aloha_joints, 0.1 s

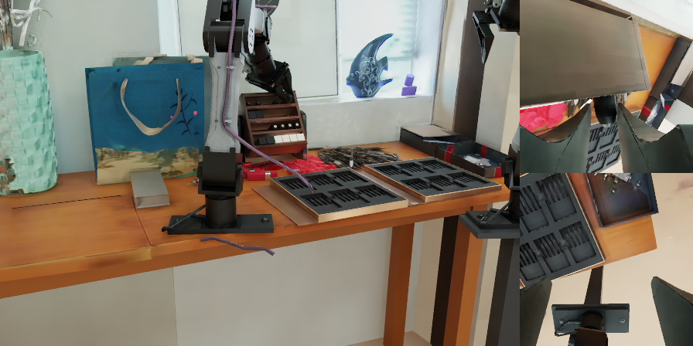R joints -12 85 110 -87 -6 -9, 273 -354 304, 48 0 -87, -2 -100 -1, 87. L joints -12 107 96 -41 12 -62, 456 144 185, 55 -33 -77, 52 -59 62, 22. Camera -1015 268 444, 95 -3 -31, -4 -100 0
[-0.214, 1.863, 1.675, -0.710, 0.211, -1.078, 0.25, -0.205, 1.476, 1.922, -1.517, -0.097, -0.159, 1.00]

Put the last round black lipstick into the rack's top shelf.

[-0.216, 1.861, 1.667, -0.697, 0.209, -1.079, 0.38, -0.205, 1.476, 1.922, -1.517, -0.097, -0.159, 1.00]
